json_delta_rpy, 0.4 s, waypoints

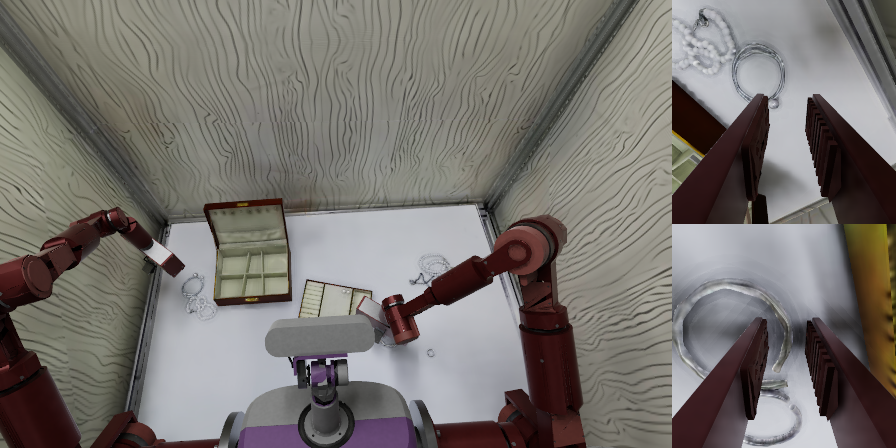R 300 -162 12, 0 0 -100, 58 82 0, 21. L 501 459 122, 0 0 -100, 61 79 0, 20. Camera 52 -20 1142, 48 -2 -87, -6 -100 -1

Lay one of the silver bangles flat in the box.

{"right": {"position": {"x": -0.3, "y": 0.2, "z": 5.4}, "rotation": {"roll": -0.2, "pitch": 0.0, "yaw": 0.0}, "grip": 0.00}, "left": {"position": {"x": 0.0, "y": -0.1, "z": 0.0}}}
